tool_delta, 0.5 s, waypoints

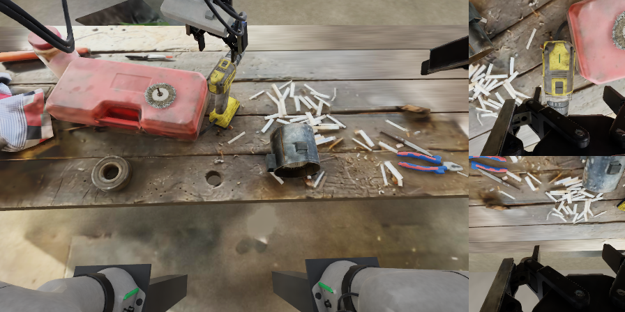R 355 281 286, 1 86 51, -100 1 0, 88. L -35 443 489, 1 100 0, -90 1 43, 88. Camera 698, 1 91 42, 100 -2 0

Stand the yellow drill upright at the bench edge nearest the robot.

R500500500 L500485563499502501500
